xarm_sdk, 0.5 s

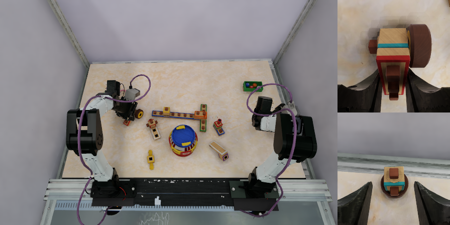R 294 -504 62, 11 -96 -25, -99 -10 -2, 64. L 357 264 23, 30 -35 -89, -55 -82 14, 31. Camera -157 25 959, 50 4 -87, 1 -100 -4
right.set_servo_cartesian([293.8, -503.7, 62.3, -175.5, -75.4, -88.4])
right.set_gripper_position(565)
left.set_servo_cartesian([357.4, 263.7, 23.5, 170.9, -26.1, -29.9])
left.set_gripper_position(275)

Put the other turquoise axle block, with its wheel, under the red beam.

right.set_servo_cartesian([298.5, -522.4, 48.4, -175.9, -75.0, -86.7])
right.set_gripper_position(572)
left.set_servo_cartesian([357.4, 263.7, 23.5, 171.0, -26.1, -30.1])
left.set_gripper_position(152)
